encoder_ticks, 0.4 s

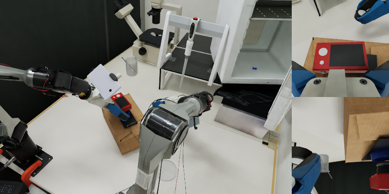R joints -9 100 -67 53 59 -134, 420 -136 124, 35 63 -70, -84 54 7, 40. L joints -60 87 -63 38 45 86, 304 -2 157, 65 -29 -70, -46 -89 -5, 98. Camera -208 -416 820, 63 35 -69, 48 -88 -1
1944,3184,1289,2649,2723,521,40,1370,3033,1329,2481,2558,3029,98

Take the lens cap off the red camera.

1944,3184,1289,2649,2723,521,30,1364,3042,1329,2506,2526,3016,77
